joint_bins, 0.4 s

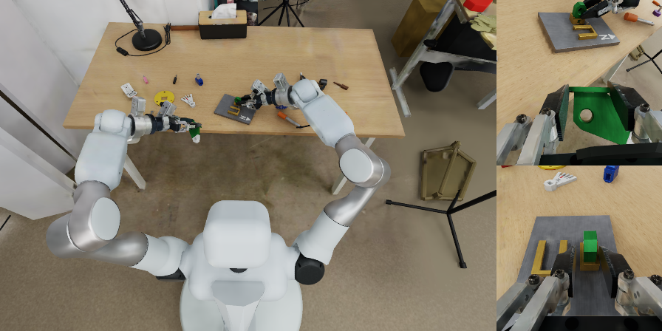R joints -101 -65 64 74 121 -13 -47, 628 11 35, 32 80 -51, 92 -38 -1, 25. L joints 63 70 -17 -99 -142 21 61, 487 175 72, 46 -70 -54, -67 -67 31, 40. Camera -131 -18 877, 48 -1 -88, 0 -100 1

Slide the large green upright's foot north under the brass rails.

135 135 126 129 124 126 120 78 137 142 109 157 167 128 140 73
